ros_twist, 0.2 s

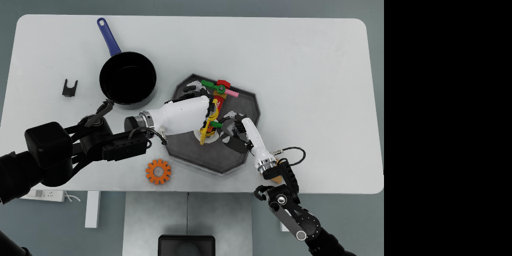R 415 -75 92, 31 95 6, 95 -31 -5, 14, tips -54 120 196, -56 172 188, -64 128 153, -84 130 144, -104 131 134. L 429 -4 251, 48 -9 -87, -17 -99 1, 17, tips 38 130 191, 45 178 196, 56 131 159, 76 135 150, 96 137 141. Camera 181 -6 993, 24 0 -97, 2 -100 0

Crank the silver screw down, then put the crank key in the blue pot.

right_twist: {linear: {x: 0.000, y: 0.000, z: 0.000}, angular: {x: 0.00, y: 0.00, z: 0.00}}
right_gripper: {position: 0.000}
right_thumb: {thumb_x: 0.000, thumb_y: 0.000, thumb_z: 0.000}
right_index: {index_x: 0.000, index_y: 0.000, index_z: 0.000}
right_middle: {middle_x: 0.000, middle_y: 0.000, middle_z: 0.000}
right_ring: {ring_x: 0.000, ring_y: 0.000, ring_z: 0.000}
right_little: {little_x: 0.000, little_y: 0.000, little_z: 0.000}
left_twist: {linear: {x: 0.016, y: -0.002, z: 0.002}, angular: {x: 0.00, y: 0.00, z: 0.00}}
left_gripper: {position: 0.000}
left_thumb: {thumb_x: 0.000, thumb_y: 0.000, thumb_z: 0.000}
left_index: {index_x: 0.000, index_y: 0.000, index_z: 0.000}
left_middle: {middle_x: 0.000, middle_y: 0.000, middle_z: 0.000}
left_ring: {ring_x: 0.000, ring_y: 0.000, ring_z: 0.000}
left_little: {little_x: 0.000, little_y: 0.000, little_z: 0.000}
